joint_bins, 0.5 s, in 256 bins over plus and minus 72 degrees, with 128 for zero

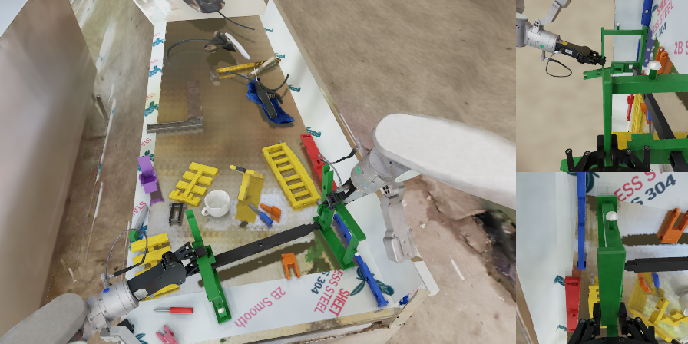R joints 124 37 -121 -88 -17 -49 48, 518 -162 141, 34 8 -94, -22 98 0, 22. L joints -77 71 104 -97 26 -34 33, 449 135 123, 39 -92 5, 1 -5 -100, 8. Camera 121 71 694, 68 -10 -73, -15 -99 0

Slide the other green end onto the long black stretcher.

127 128 130 128 128 129 129 0 128 128 128 128 128 128 128 0
